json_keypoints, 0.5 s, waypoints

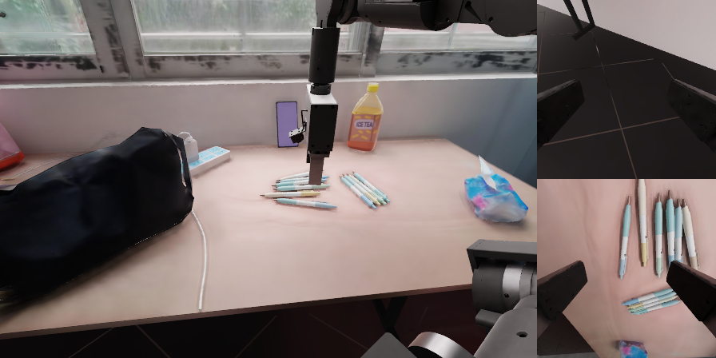R 474 -401 99, -1 0 -100, 77 -63 0, 86. L 566 403 -370, 74 1 -67, 1 -100 0, 86. Base. Head -35 32. Camera 129 -43 370, 70 -48 -52, -57 -82 0
{"right": {"points": [474.9, -400.7, 218.7, 433.0, -367.5, 98.9, 514.9, -434.8, 98.5]}, "left": {"points": [477.2, 402.4, -288.9, 566.5, 350.3, -369.7, 565.3, 456.3, -369.9]}, "base": [0.0, 0.0, 0.000], "head": [-0.608, 0.558]}

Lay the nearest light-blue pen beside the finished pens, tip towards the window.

{"right": {"points": [475.0, -400.6, 218.7, 432.9, -367.5, 99.0, 514.8, -434.8, 98.5]}, "left": {"points": [477.3, 402.4, -288.9, 566.6, 350.3, -369.6, 565.3, 456.3, -369.9]}, "base": [18.0, 3.9, 0.021], "head": [-0.606, 0.558]}
